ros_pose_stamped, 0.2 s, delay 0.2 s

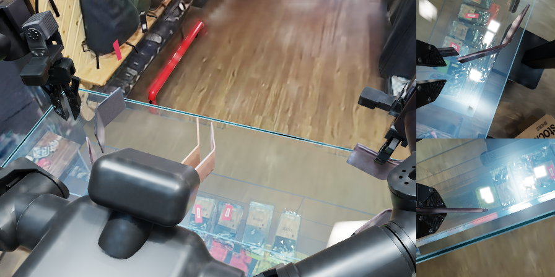R 560 -446 79, 0 0 -100, 97 -25 0, 5. L 315 399 169, -18 -8 -98, -43 90 0, 19. Camera -121 -193 852, 57 23 -78, 38 -93 0
right_pose: {position: {x: 0.5603, y: -0.4455, z: 0.0788}, orientation: {x: -0.791, y: -0.612, z: 0.000, w: 0.001}}
right_gripper: {position: 0.0051}
left_pose: {position: {x: 0.3145, y: 0.3985, z: 0.1695}, orientation: {x: 0.217, y: -0.971, z: 0.022, w: 0.096}}
left_gripper: {position: 0.0193}

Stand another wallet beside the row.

right_pose: {position: {x: 0.5583, y: -0.4412, z: 0.1002}, orientation: {x: -0.786, y: -0.618, z: 0.001, w: 0.002}}
right_gripper: {position: 0.0000}
left_pose: {position: {x: 0.3146, y: 0.3986, z: 0.1697}, orientation: {x: 0.217, y: -0.971, z: 0.022, w: 0.095}}
left_gripper: {position: 0.0198}
